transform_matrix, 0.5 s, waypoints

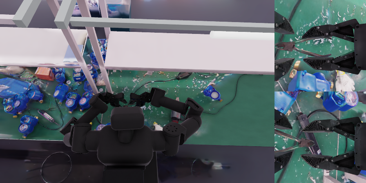R 359 -5 135, -5 57 -82, 100 8 -1, 50. L 357 42 136, 1 -62 -79, -100 -2 0, 56. Camera -130 -44 1355, 46 -1 -89, 2 -100 2
right matrix: -0.059 0.997 -0.053 0.359 0.819 0.079 0.568 -0.005 0.571 -0.009 -0.821 0.135; gripper: 0.050
left matrix: 0.019 -1.000 0.012 0.357 -0.788 -0.022 -0.615 0.042 0.616 0.002 -0.788 0.136; gripper: 0.056

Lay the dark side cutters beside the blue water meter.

right matrix: -0.061 0.997 -0.042 0.359 0.818 0.074 0.570 -0.004 0.572 0.000 -0.821 0.137; gripper: 0.006
left matrix: 0.017 -1.000 0.017 0.358 -0.789 -0.023 -0.614 0.042 0.615 -0.003 -0.789 0.135; gripper: 0.016
